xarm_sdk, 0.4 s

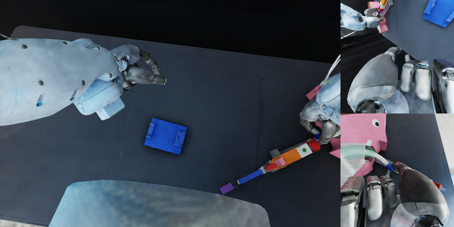R 401 -410 66, -42 -51 -75, -84 -10 53, 13, tips -49 -83 194, -46 -101 194, -27 -76 98, -7 -80 92, 11 -87 83. L 483 22 218, -7 -67 -74, 73 47 -50, 22, tips -46 81 195, -45 111 195, -22 76 100, -3 78 94, 16 85 83. Camera 201 -15 773, 33 2 -94, 5 -100 0
right.set_servo_cartesian([401.2, -410.3, 65.6, 144.7, -22.8, -67.9])
right.set_gripper_position(116)
right.move_thumb(-49.3, -82.7, 193.9)
right.move_index(-46.1, -100.6, 194.2)
right.move_middle(-27.3, -75.6, 98.1)
right.move_ring(-7.1, -79.8, 92.3)
right.move_little(10.6, -87.4, 83.4)
left.set_servo_cartesian([482.9, 22.0, 218.3, -145.8, 27.0, 140.2])
left.set_gripper_position(196)
left.move_thumb(-46.3, 80.6, 195.4)
left.move_index(-45.5, 110.9, 195.2)
left.move_middle(-22.1, 75.8, 99.6)
left.move_ring(-2.7, 77.8, 94.5)
left.move_little(15.8, 84.7, 83.4)

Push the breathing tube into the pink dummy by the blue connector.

right.set_servo_cartesian([400.5, -418.0, 65.8, 149.4, -23.5, -63.7])
right.set_gripper_position(0)
right.move_index(-46.1, -100.8, 194.3)
left.set_servo_cartesian([482.8, 22.1, 218.2, -145.9, 27.0, 140.2])
left.set_gripper_position(213)
left.move_thumb(-46.2, 80.7, 195.4)
left.move_index(-45.4, 110.8, 195.2)
